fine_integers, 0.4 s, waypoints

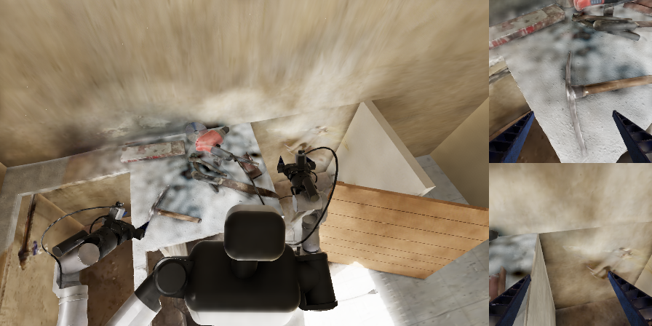R 540 -230 139, 96 12 -23, 12 -99 0, 103. L 239 423 124, 75 -29 -59, -37 -93 -2, 103. Camera -150 15 1124, 55 -2 -83, 0 -100 3
53995,-23038,13908,-24080,-1496,-18958,10340,23906,42299,12401,26234,-5083,13357,10340

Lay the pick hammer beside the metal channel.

53995,-23038,13908,-24080,-1496,-18958,10340,24783,41416,11881,26893,-2676,11827,6531
